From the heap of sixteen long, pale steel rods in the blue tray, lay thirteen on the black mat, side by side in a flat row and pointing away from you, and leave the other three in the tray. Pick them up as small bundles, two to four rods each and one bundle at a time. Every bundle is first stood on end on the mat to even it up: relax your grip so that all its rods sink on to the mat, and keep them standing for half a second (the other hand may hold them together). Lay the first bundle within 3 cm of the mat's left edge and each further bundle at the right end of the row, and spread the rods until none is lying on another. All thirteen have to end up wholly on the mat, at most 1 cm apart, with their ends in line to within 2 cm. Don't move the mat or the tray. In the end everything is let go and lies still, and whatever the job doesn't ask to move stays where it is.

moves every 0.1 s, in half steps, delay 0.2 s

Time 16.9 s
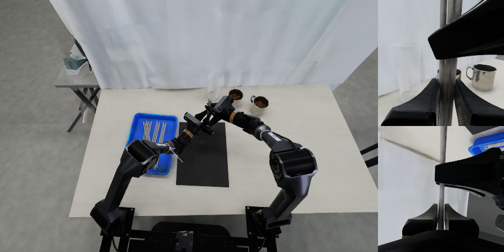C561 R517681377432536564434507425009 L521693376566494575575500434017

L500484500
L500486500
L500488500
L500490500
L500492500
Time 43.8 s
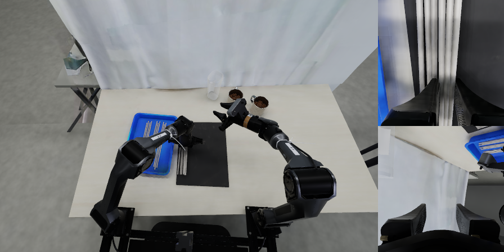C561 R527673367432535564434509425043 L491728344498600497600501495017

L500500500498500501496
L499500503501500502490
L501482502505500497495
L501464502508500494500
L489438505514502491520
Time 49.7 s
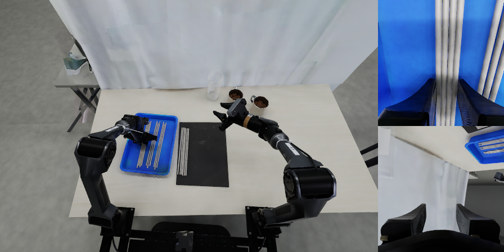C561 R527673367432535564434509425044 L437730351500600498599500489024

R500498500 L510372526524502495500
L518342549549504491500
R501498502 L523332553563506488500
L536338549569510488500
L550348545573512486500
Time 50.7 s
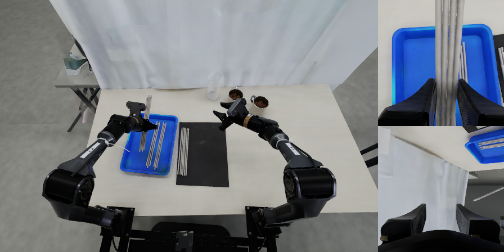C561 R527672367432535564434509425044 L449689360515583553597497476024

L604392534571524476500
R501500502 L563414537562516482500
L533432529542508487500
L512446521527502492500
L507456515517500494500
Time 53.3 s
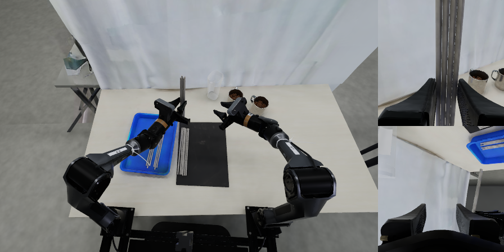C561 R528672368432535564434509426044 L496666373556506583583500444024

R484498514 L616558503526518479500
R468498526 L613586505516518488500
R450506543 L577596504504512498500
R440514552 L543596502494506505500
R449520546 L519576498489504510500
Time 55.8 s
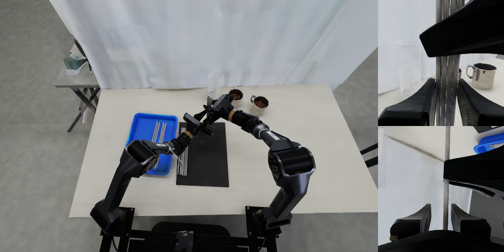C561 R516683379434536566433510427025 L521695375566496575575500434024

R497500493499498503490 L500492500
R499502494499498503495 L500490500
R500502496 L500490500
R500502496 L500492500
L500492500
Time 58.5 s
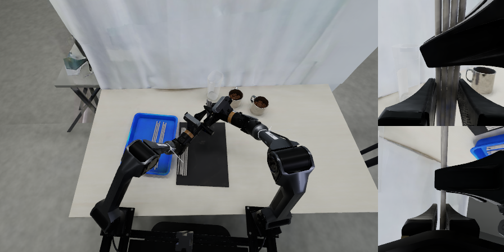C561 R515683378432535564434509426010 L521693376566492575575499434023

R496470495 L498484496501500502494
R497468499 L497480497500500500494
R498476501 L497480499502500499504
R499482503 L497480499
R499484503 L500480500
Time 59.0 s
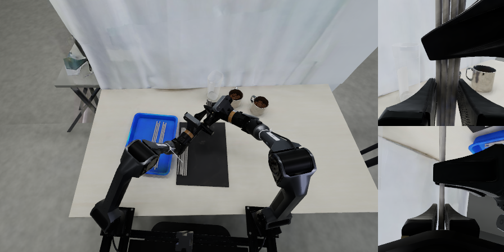C561 R515681377432536564434507426010 L521693376566494575575499434023

R499484503 L500480500
R499484503 L499480498
R499484503 L500480500
R499488503 L500482500
R499492503 L500482500
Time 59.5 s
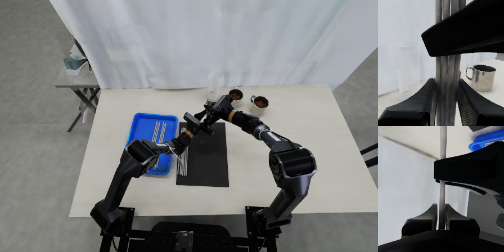C561 R516680377432536564433508426010 L521693375566495575575499434023

R499492503 L500484500
R499494503 L500484500
R501496502 L500486500
L500488500
L500492500
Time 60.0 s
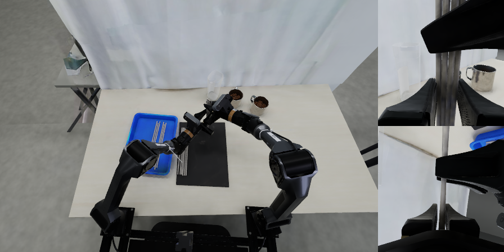C561 R515679377432536564434509426010 L521692376566495575575499434023

L500492500
L500492500
L500492500
L500494500
L500494500
L502496499
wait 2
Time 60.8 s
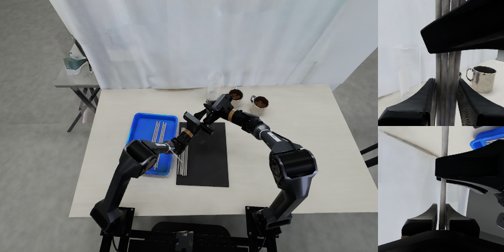C561 R515679377432535565434509426010 L521692376566494575575500434023

hold
R504498498500500500534 L500496500
R506494495500500500534 L500494500
R524482480500500500520 L500488500501500497500
R540472464 L500482500
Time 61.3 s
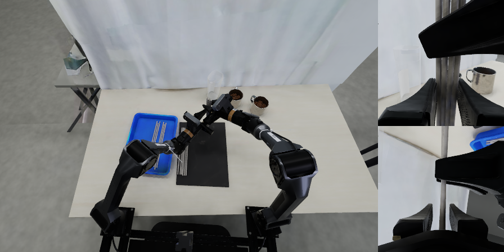C561 R515678377432535565434509426042 L521691376566493575575500434023

R552474451 L500470500503500497500
R552478445 L500460500505500496500
R540486453 L499462498486500509500
R528494461 L497466497467500524500
R512500474 L490492489448500531500
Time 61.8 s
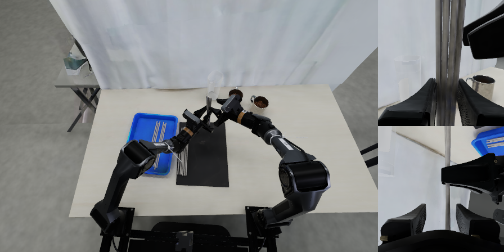C561 R524672371434535566432510427044 L521684376566489575575500434023

R502504481 L486520480437500531500
R499504487 L479546470431496527500
R497504488 L475560465428494525500
R498506490 L473562462429492522500
R498506490 L474556459428488520500
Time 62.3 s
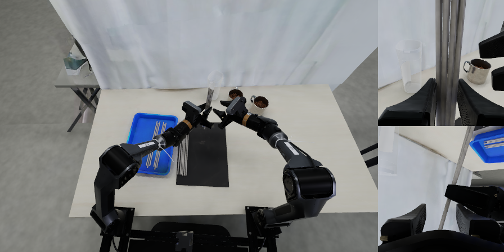C561 R527671369434535566433510427044 L518680373564523573576493436023

R498504492 L476550458432486520500
R499502494 L475548456435484521500
L475552455435482521500
L472556454434480524500
L469562448435480526500
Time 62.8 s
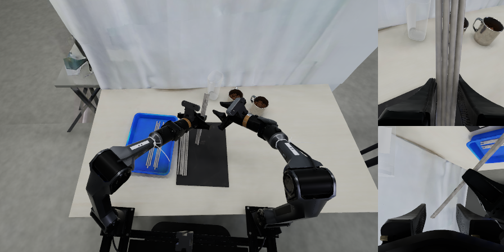C561 R527672367432535565434509426044 L512690365550564558584477451023

L468572446436476528500
L466588441435474530500
L464596437434474533500
L463602434435474537500
L460604433438474538500
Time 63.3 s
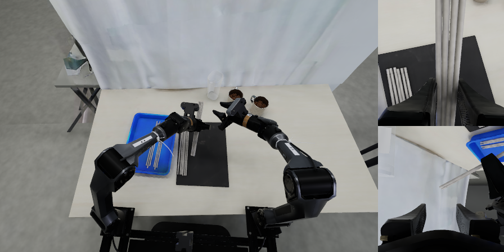C561 R527672367432535565434509426044 L506700358530588535594478473023

L463610434441474539500
L463614435443476539500
L473600446455482532500
L480586456465490525500
L488560466474494516500
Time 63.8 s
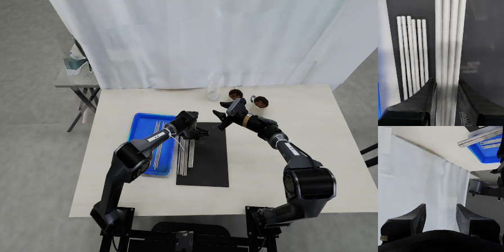C561 R527672367432535565434509426044 L499719350506599509600494493023

L491544471479496512500
L492526473483496510500
L489518472485496509500
L489514472485498509500
L488514470486498509500
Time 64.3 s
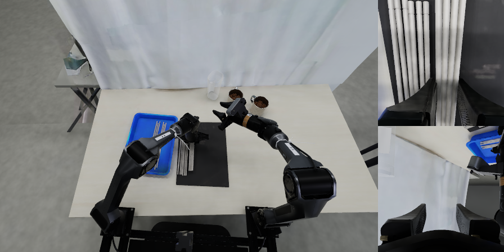C561 R527672367432535565434509426044 L500726350503600504600498494023

L488514470486498509500
L488516470486498509500
L489514472486498509500
L491510480489498505500
L495504489495498503500
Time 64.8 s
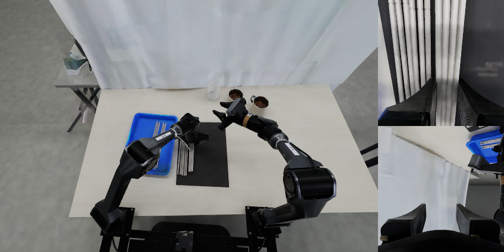C561 R527672367432535565434509426044 L499726348501600501600499495023

hold
hold
hold
L500504500
L497508499498500501500
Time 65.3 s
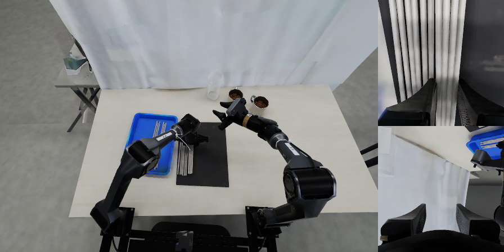C561 R527672367432535565434509426044 L498728346499600497600501496023

L497510499
L497510499
L497508499498500501514
L498506501
L498506501500500500496
L498506501499500503490
L498486501504500498495
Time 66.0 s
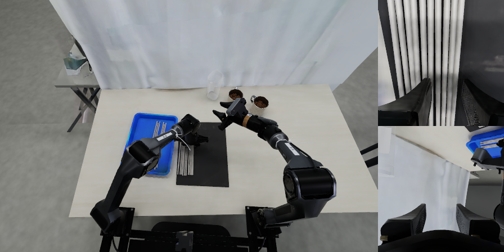C561 R527672367432535565434509426044 L498728346499600497600501496033

L498466501508500494500
L486440502515502491505
L475420503518504487505
L443432511515508491500
L416450515512510497500
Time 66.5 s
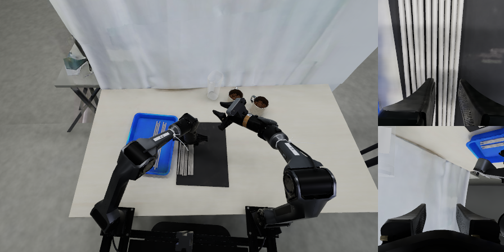C561 R527672367432535565434509426044 L497720345503600501600497496029

L388478519505512502500
L379492519501512506500
L373504517499512507500
L371510516497510508500
L383532514494508507500
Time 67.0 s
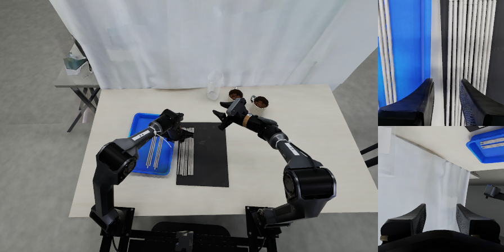C561 R527672367432535565434509426044 L480713346503600503600497491030

L394552514494506507500
L429562509495506504500
L459568506497504503500
L479560503
L489546501499502503500
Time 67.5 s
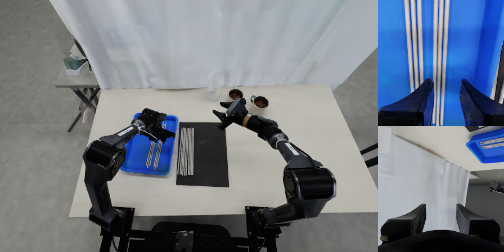C561 R527672367432535565434509426044 L459720349500600498599500488030

L491530500
L491520500
L491516500
L491514500
L492514497
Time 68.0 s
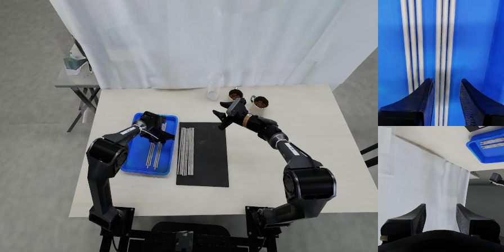C561 R527672367432535565434509426044 L459724349500600498599500488030

L492514497
L493512499
L494506501
L496502502
hold
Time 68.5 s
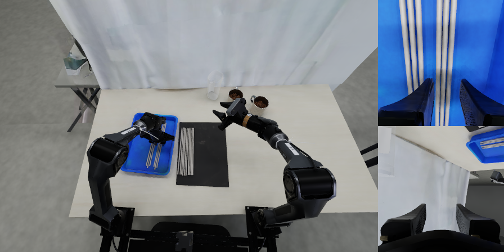C561 R527672367432535565434509426044 L458726348499600497599500487030

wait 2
L498506501
L498512501
L498512501
L499514503
L501514502
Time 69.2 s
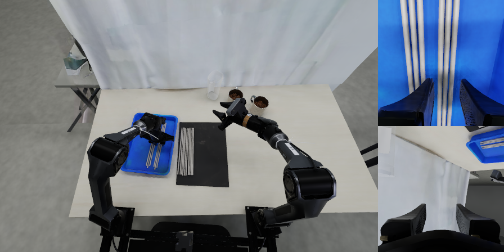C561 R527672367432535565434509426044 L458727349499600498599501487030

L500512500
L500512500
L500514500
L500512500
L500514500
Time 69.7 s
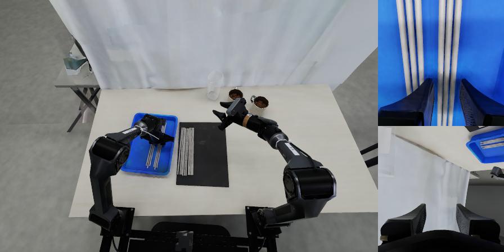C561 R527672367432535565434509426044 L458729349499600498599501487030

L500516500
L500500500
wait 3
L500502500500500500494
L500504500500500500494
L500502500500500500488
L497502499500500500488
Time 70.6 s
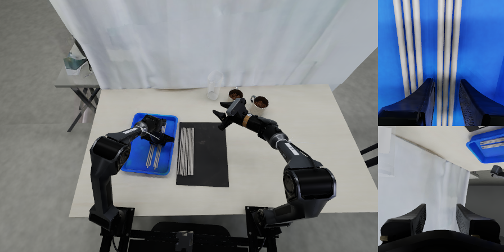C561 R527672367432535565434509426044 L458730349499600498599500487026

L497504499498500501488
L497502499498500501490
L497502499498500501494
L499502498500500500494
L499502498500500500494
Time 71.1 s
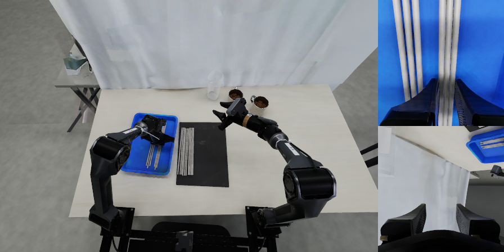C561 R527672367432535565434509426044 L458730349499600498599500487018

L499502498498500501504
hold
L497476493496500502500
L494452487495500503500
R501500502 L503408507509500496500
L515366528526502490500
L530334546550506479500
R501502502 L536322549563508475500
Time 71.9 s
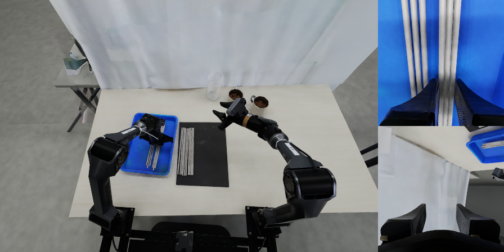C561 R527672367432535565434509426044 L457723348499600499599500487018

L543332546571512472500
L553346544572516471500
R500502500 L567362540572520471500
R503502501 L578372539572522471500
L586378537574524470500
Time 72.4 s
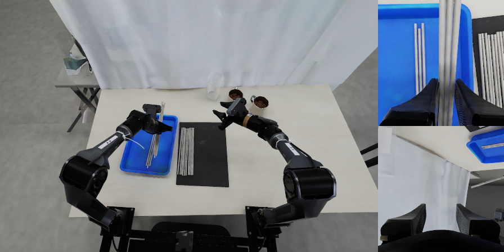C561 R527672367432535565434509426044 L463695357517591538597491478018

L588382538576524469500
L590386533574524470500
L591388530573522468500
L593392525571522467500
R502502499 L594394522571522467500
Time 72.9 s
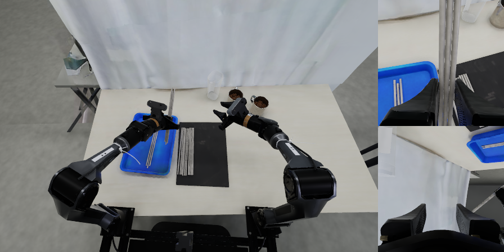C561 R527672367432535565434509426044 L478682363537563568591489460018

L595404520571520467500
R502502499 L593414516568518466500
L593424516566516463500
R502502499 L593430516564514462500
L599448518561514461500
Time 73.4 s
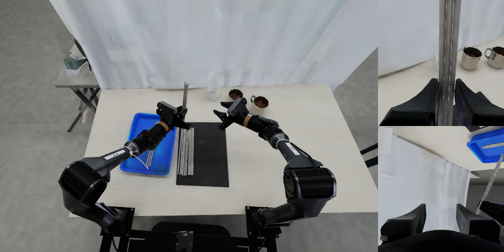C561 R527672367432535565433509426044 L495673368556525579582495443018

R502502499 L602462521557514462500
R486502513 L605494526548512467500
R471502527 L606522528538510473500
R452506544 L577532519523508483500
R440506556 L548528509509504491500
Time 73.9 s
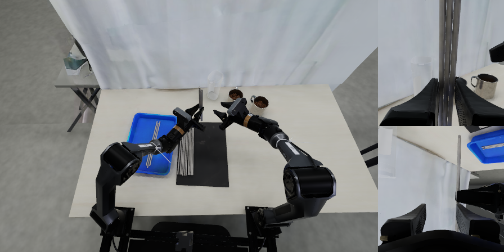C561 R527673368432535564434508426044 L512680373564495577577499436018

R449508552 L523504502504502494500
R460510543 L516484501504500494500
R478502528 L515464500507500490500
R489496518 L515454500508500490500
R496490511 L515448500510500489500
